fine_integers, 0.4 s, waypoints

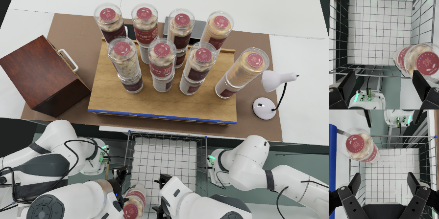R -145 -5 303, -3 47 -88, 100 0 -4, 87. L -128 105 288, 0 -29 -96, -100 -5 2, 88. Camera 2 -1 970, 27 -2 -96, 8 -100 4
-14485,-472,30297,-19468,-19249,-4433,8736,-12803,10475,28774,21085,-20004,2965,8756

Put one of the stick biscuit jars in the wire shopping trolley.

1521,-7603,35817,-20239,-19773,-4259,8755,888,5488,36707,20485,-20594,3425,8780
